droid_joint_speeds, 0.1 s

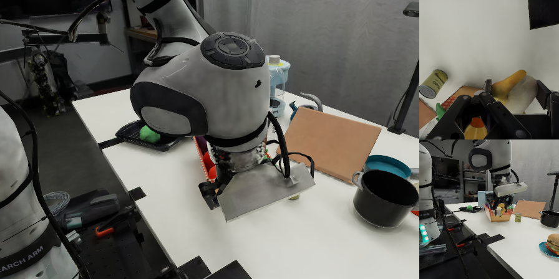R joints 11 -12 -37 -161 29 156 -127, 372 -129 109, 23 24 -94, -95 26 -17, 61. Camera 104 -456 497, 46 74 -50, 84 -55 -4

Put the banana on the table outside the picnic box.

[0.26, 0.35, -0.12, 0.10, 0.78, 0.03, -0.61, 0.76]
